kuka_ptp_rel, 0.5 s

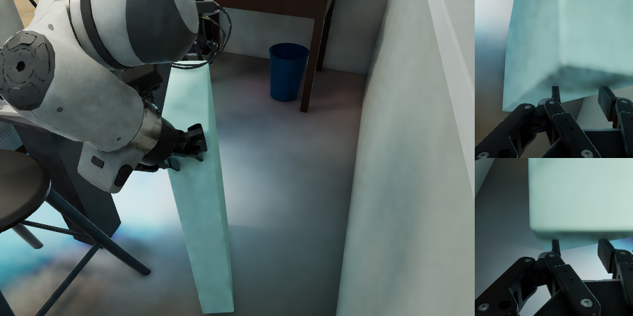R joints -131 -78 -109 -142 -132 116 -87, -358 92 562, -23 47 -85, 92 39 -4, 43. L joints 18 -38 132 -122 69 108 -14, -497 423 595, -11 -59 -80, -83 -38 40, 44. Camera -727 825 1011, 23 -70 -67, -95 -32 1

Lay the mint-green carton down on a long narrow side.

R: PTP_REL {A1 3.56, A2 -0.05, A3 0.58, A4 0.45, A5 0.02, A6 -5.47, A7 7.45}
R: GRIP(44.1)
L: PTP_REL {A1 -0.45, A2 2.41, A3 -1.71, A4 -5.40, A5 1.67, A6 0.67, A7 -0.18}
L: GRIP(44.0)
